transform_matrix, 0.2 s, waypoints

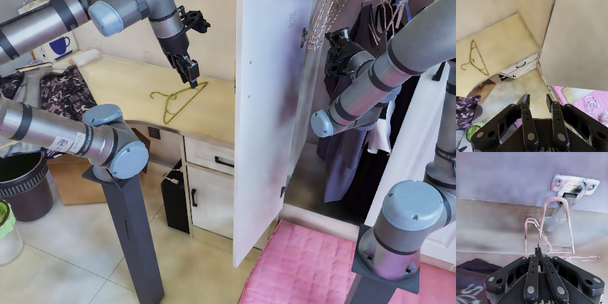R 494 -118 494, 74 67 8, -12 0 99, 4. L 127 200 447, 23 -15 -96, -48 -88 2, 41. Camera -686 -273 974, 70 30 -65, 40 -92 0
right matrix: -0.663 -0.118 0.739 0.494 0.744 0.005 0.668 -0.118 -0.083 0.993 0.085 0.494; gripper: 0.004
left matrix: 0.847 -0.480 0.228 0.127 -0.456 -0.877 -0.151 0.200 0.272 0.024 -0.962 0.447; gripper: 0.041

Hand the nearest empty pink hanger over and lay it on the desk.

right matrix: -0.672 -0.081 0.736 0.480 0.738 0.002 0.675 -0.121 -0.056 0.997 0.058 0.495; gripper: 0.000
left matrix: 0.821 -0.518 0.238 0.108 -0.490 -0.855 -0.171 0.193 0.292 0.023 -0.956 0.447; gripper: 0.040
